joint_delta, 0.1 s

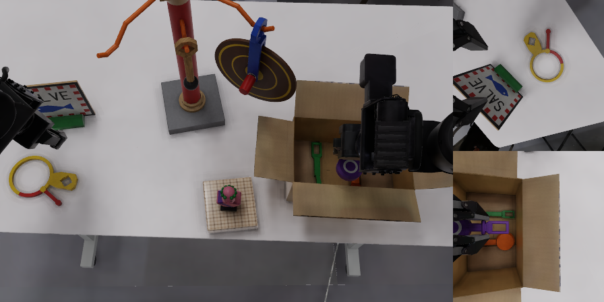R joints -42 -38 49 -93 -117 50 -73, 481 -162 132, 31 1 -95, 2 -100 0, 24. L joints -74 65 -84 -100 -101 -66 -19, 473 401 153, 40 15 -90, 46 82 34, 74. Camera 137 33 861, 40 4 -91, 9 -100 0

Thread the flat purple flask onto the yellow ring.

R501500499500500500500476 L480502453464380486616501
